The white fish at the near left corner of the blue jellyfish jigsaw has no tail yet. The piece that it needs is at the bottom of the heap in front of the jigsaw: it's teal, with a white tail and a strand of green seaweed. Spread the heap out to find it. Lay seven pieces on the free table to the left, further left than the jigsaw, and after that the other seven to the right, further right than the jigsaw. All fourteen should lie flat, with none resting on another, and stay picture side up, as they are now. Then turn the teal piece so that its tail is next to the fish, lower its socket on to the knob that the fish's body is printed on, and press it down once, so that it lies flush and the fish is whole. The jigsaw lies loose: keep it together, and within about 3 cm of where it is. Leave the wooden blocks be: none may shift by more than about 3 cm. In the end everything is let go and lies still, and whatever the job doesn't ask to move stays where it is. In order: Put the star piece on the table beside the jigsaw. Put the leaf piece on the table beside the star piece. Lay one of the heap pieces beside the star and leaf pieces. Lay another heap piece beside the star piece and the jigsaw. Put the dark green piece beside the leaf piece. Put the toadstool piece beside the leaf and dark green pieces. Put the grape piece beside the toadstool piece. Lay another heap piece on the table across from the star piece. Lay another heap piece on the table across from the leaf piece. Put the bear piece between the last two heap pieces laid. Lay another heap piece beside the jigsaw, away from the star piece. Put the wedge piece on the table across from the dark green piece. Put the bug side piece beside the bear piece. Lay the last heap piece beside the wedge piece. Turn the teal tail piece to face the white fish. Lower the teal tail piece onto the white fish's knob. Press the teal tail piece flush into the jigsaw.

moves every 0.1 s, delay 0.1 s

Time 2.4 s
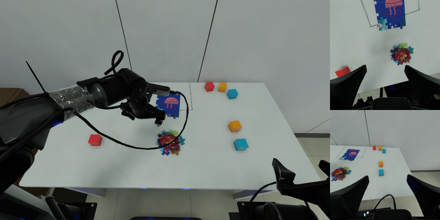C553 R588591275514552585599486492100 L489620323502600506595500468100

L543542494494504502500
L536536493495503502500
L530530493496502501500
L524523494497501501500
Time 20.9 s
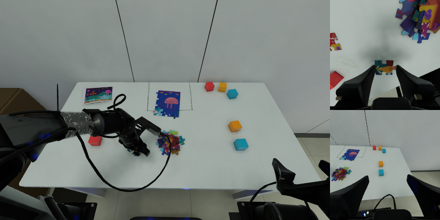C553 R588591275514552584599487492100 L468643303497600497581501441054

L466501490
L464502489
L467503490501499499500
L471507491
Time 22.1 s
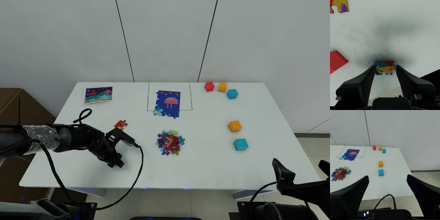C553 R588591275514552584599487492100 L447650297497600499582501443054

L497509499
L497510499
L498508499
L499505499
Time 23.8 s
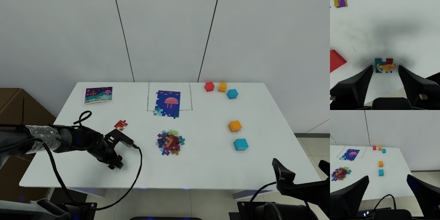C553 R588591275514552584599487492100 L447649296497600498582501443066

L541468516
L544477516501498499500
L539485513
L539490513
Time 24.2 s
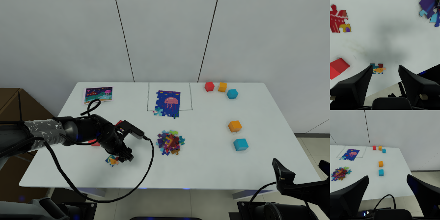C553 R588591275514552584599487492100 L460642301498600499582501443067

L540493513500498500500
L538494513
L540494513
L541495513
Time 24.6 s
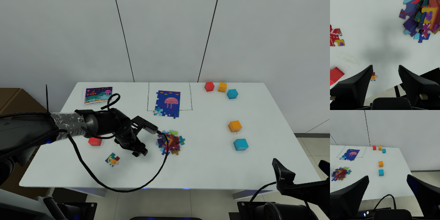C553 R588591275514552584599487492100 L472641305498600498583500445067

L539495513501499500500
L539496513
L541496514
L538496513502499500500
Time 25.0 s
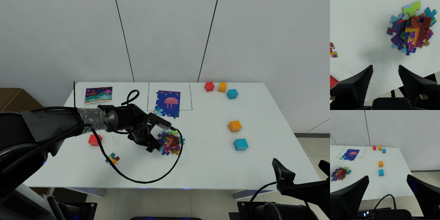C553 R588591275514552584599487492100 L485642309498600497584500446067

L539496513
L539496513
L537496512
L525495508
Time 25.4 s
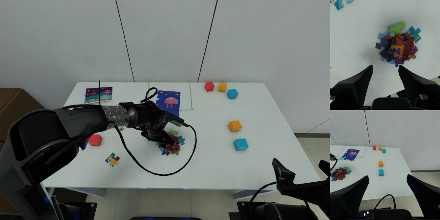C553 R588591275514552584599487492100 L497643313498600498585500447067

L520495507501499500500
L519495507
L520494507
L518494505
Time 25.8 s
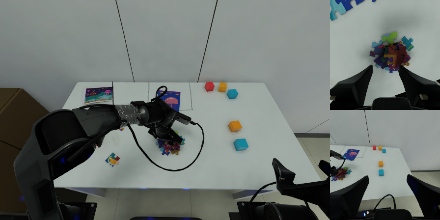C553 R588591275514552584599487492100 L503644315498600497585500447067

L515494504
L513494504
L512494504
L512493503
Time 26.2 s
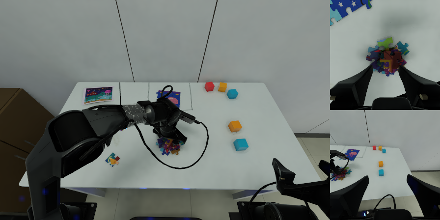C553 R588591275514552584599487492100 L506645316498600497585500447067

L512493503502499500500
L511493502
L508493502
L505493501
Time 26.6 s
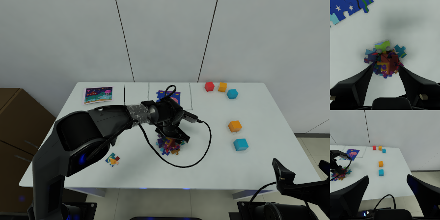C553 R588591275514552584599487492100 L509645317498600497586500448067

L504492501
L504492501
L504492501
L503493501
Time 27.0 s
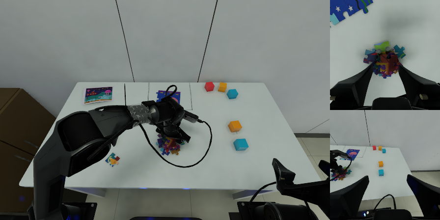C553 R588591275514552584599487492100 L509645317498600498586501448067

L502495501
L501497501
L501497501
L500498501
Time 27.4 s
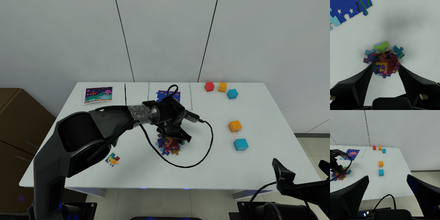C553 R588591275514552584599487492100 L509644317497600498586501448067

L500498500
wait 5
L500505500
L500508500
L500511500500500499500
L499513499
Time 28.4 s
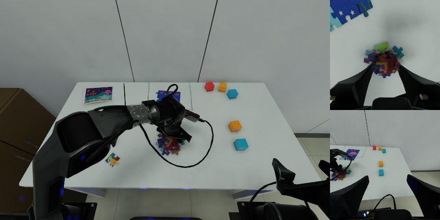C553 R588591275514552584599487492100 L510644317498600499586501448067

L499515500
L500515500
L500513500
L499511500
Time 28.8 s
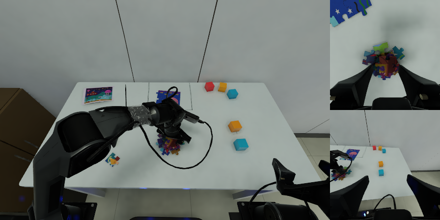C553 R588591275514552584599487492100 L510646317499600500585501448067

L499509500
L499508500
L499508500
L499508500
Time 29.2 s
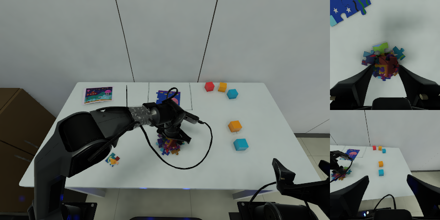C553 R588591275514552584599487492100 L510647317499600499585501448067

L499506500
L498504500
L499502500
hold
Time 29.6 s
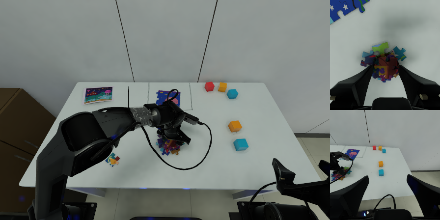C553 R588591275514552584599487492100 L510648317498600499585501448067

hold
hold
hold
L500501500
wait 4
L500500500500500500486
L500500500500500500486
L499500500500500500493
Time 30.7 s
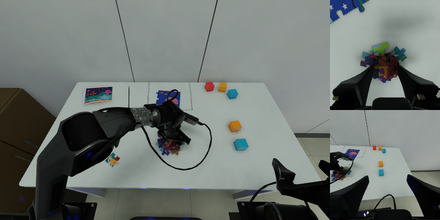C553 R588591275514552584599487492100 L510649317499600499585501448056

hold
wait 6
L500498500500500500495
L500496500500500500507
L498493500
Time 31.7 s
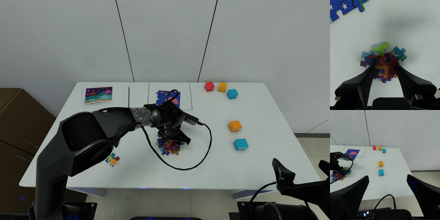C553 R588591275514552584599487492100 L510649317499600499585501448056

L497490500
L483487500500501500500
L470485501500502500500
L467486502
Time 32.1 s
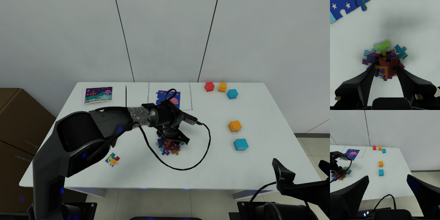C553 R588591275514552584599487492100 L505647316498600498585501447056

L466489504500502500500
L465491504501503499500
L468492503501503499500
L467493503
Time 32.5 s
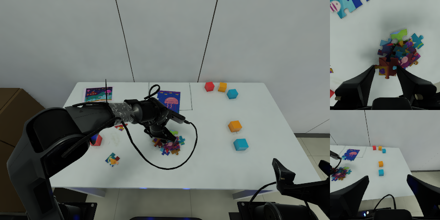C553 R588591275514552584599487492100 L492644317496600498584502445056

L465494504
L468495504
L466495504501502498500
L465496504501502498500
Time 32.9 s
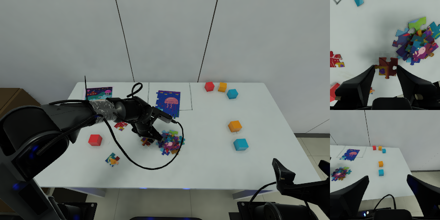C553 R588591275514552584599487492100 L480644317496600498583502444056

L469496503
L467497503501501499500
L465497504502502499500
L469498503
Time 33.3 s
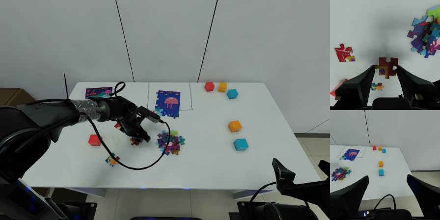C553 R588591275514552584599487492100 L467644318497600498582501443056

L467499504
L464501504501502499500
L468501504
L473506504
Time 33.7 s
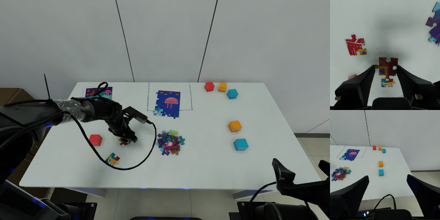C553 R588591275514552584599487492100 L455645318497600498581501442056

L479509504501502499500
L483510503
L486509503
L489508502
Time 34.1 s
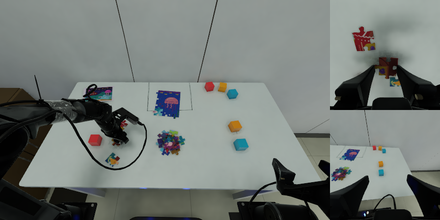C553 R588591275514552584599487492100 L448647319497600499580502440056

L493507502
L496507501
L499508501
L500509501
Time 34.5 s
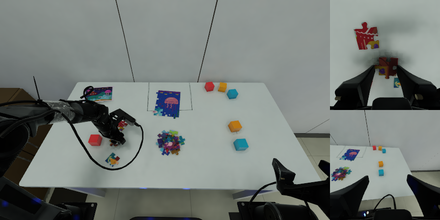C553 R588591275514552584599487492100 L445650319497600499580502440056

L500510501
L500510501
L500508501
L501504501
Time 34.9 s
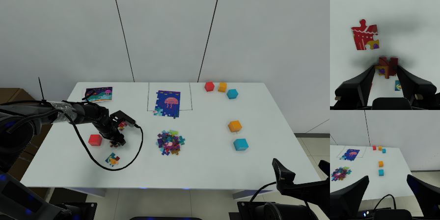C553 R588591275514552584599487492100 L445652319497600499580502440056

L501502501
L502501501
L502501501
L501501501
hold
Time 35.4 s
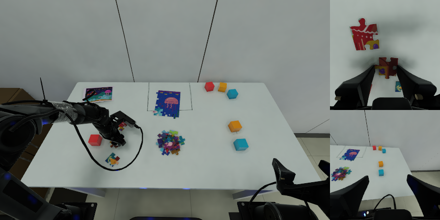C553 R588591275514552584599487492100 L445653319497600499580501440056

hold
hold
hold
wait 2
L502491501501501500514
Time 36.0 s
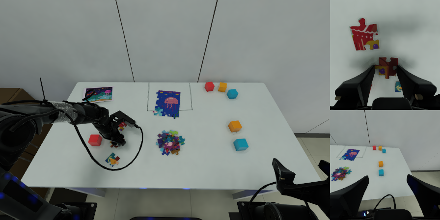C553 R588591275514552584599487492100 L445653319498600499580501440056

L504481500501501500510
L520470498
L536461497500502500500
L545468496
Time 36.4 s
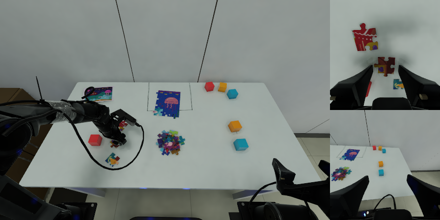C553 R588591275514552584599487492100 L450647320498600499579501439066

L545478495500502500500
L542485494
L541490494
L541494493500501500500
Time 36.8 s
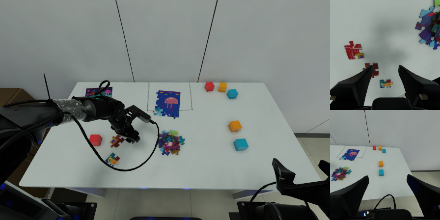C553 R588591275514552584599487492100 L466642318499600499578500438066

L540496494
L541497494
L542497495500501501500
L541497495
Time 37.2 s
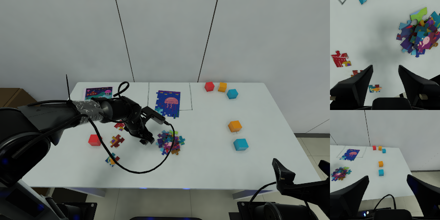C553 R588591275514552584599487492100 L480642316500600499578499437066

L541498495
L540498494500502501500
L537498495
L525497496
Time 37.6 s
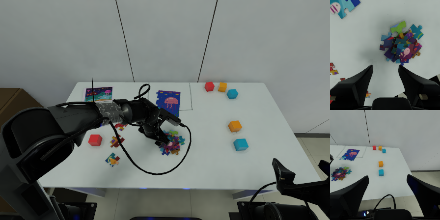C553 R588591275514552584599487492100 L494643315500600498577499436066

L521497497
L518497498500501501500
L518497498
L515497498
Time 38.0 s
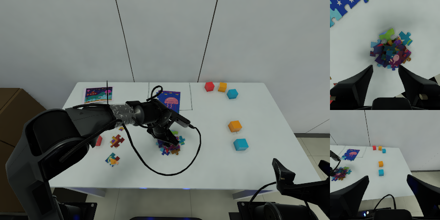C553 R588591275514552584599487492100 L501644314500600498576499435066

L513496498501502501500
L510496498
L509496498
L508496498
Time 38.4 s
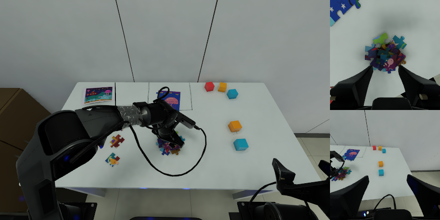C553 R588591275514552584599487492100 L505644314500600497575498434066

L508496499
L507495499
L504495499
L502495499
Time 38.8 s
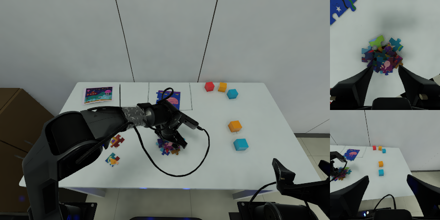C553 R588591275514552584599487492100 L508645313500600497575498434066

L500495500
L500495500
L499494500
L499494500
L500495500
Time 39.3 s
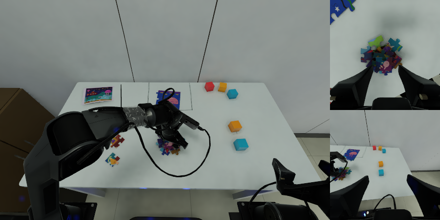C553 R588591275514552584599487492100 L508645313499600497575499434066

L500495501
L500496501
L500496501
L500497501
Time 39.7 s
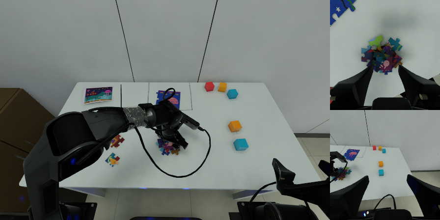C553 R588591275514552584599487492100 L508644313499600498575500434066

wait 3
L500505500
L500508500
L500511500501501500500
L500513499
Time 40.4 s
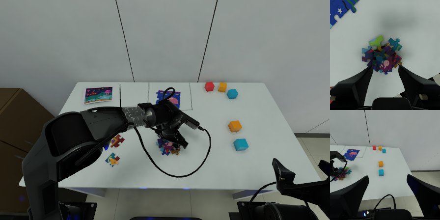C553 R588591275514552584599487492100 L508644313499600498575500434066

L500515499
L499517498
L499518498
L498515497
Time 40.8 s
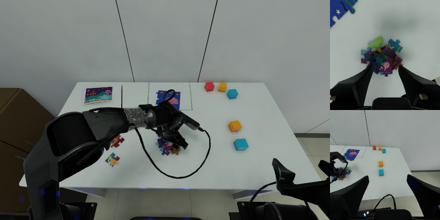C553 R588591275514552584599487492100 L508646313500600499575500433066

L498512497
L499509498
L499508498
L499508498
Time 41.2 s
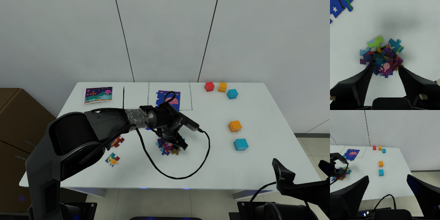C553 R588591275514552584599487492100 L508647313499600499575500433066

L499507498
L499505499
L499502499
hold
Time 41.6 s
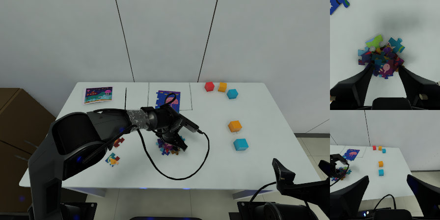C553 R588591275514552584599487492100 L508649313499600499575500433066

hold
hold
L500500500501500500484
L500500500501500500484
L500499500500500500492
